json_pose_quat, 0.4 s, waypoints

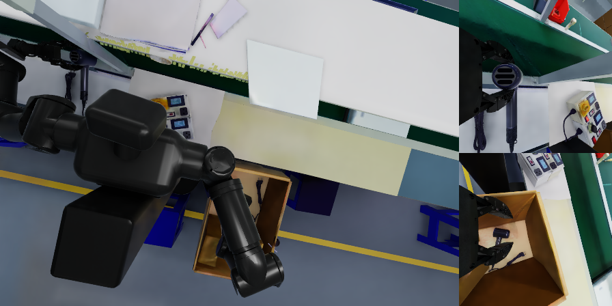R -173 -362 193, 37 -4 -93, -23 -97 -5, 67. L 267 463 108, 19 -50 -85, -98 -10 -16, 69. Camera 103 -179 1401, -8 -10 -99, 24 -97 8
{"right": {"position": [-0.173, -0.362, 0.193], "rotation": [0.005, -0.975, 0.117, -0.191], "gripper": 0.067}, "left": {"position": [0.267, 0.463, 0.108], "rotation": [0.121, 0.698, -0.660, 0.250], "gripper": 0.069}}

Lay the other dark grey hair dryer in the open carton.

{"right": {"position": [-0.107, -0.330, 0.234], "rotation": [0.067, -0.950, 0.103, -0.287], "gripper": 0.066}, "left": {"position": [0.259, 0.465, 0.185], "rotation": [0.199, 0.728, -0.502, 0.423], "gripper": 0.029}}
